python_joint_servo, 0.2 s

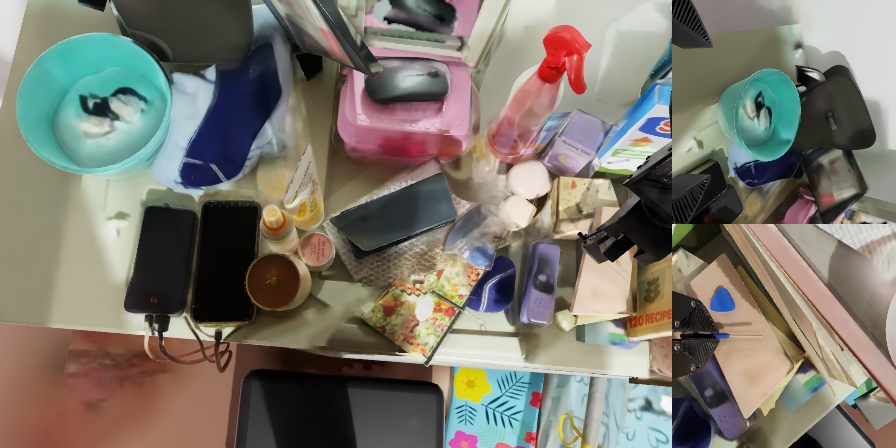R joints 45 -131 -40 -117 64 -65 12, 340 -279 76, 1 -3 -100, -75 66 -3, 4. L joints 26 25 76 -151 8 73 -86, 268 447 227, 76 -30 -58, -38 -93 0, 103. Camera 177 30 731, 24 2 -97, 9 -100 0
right.servo_j([0.790, -2.280, -0.696, -2.049, 1.120, -1.126, 0.209])
right.gripper.move(0.004)
left.servo_j([0.457, 0.444, 1.318, -2.628, 0.148, 1.272, -1.501])
left.gripper.move(0.103)

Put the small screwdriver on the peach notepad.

right.servo_j([0.760, -2.239, -0.667, -2.052, 1.144, -1.147, 0.182])
right.gripper.move(0.000)
